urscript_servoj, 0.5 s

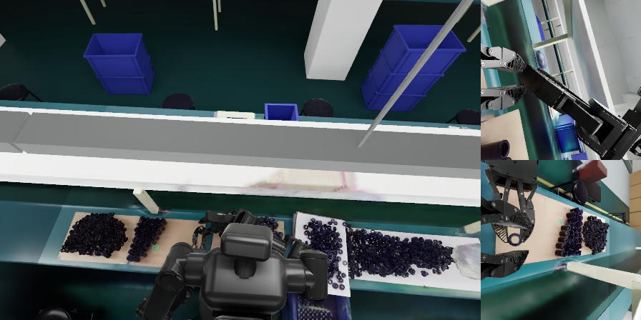R joints -22 -8 64 -103 2 47 34, 266 241 181, 0 77 -64, 100 0 0, 39. L joints 33 23 -20 -76 -13 -48 41, 260 242 150, 100 2 -2, 1 -97 -26, 22. Camera -102 19 1545, 51 2 -86, 6 -100 1
servoj([-0.3794, -0.1428, 1.1184, -1.7986, 0.0380, 0.8290, 0.6018]) # right
rq_move(160) # right
servoj([0.5803, 0.3946, -0.3430, -1.3199, -0.2292, -0.8460, 0.7074]) # left
rq_move(202) # left

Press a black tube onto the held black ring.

servoj([-0.4093, -0.2337, 1.1378, -2.0090, 0.0611, 1.0698, 0.6449]) # right
rq_move(87) # right
rq_move(214) # left
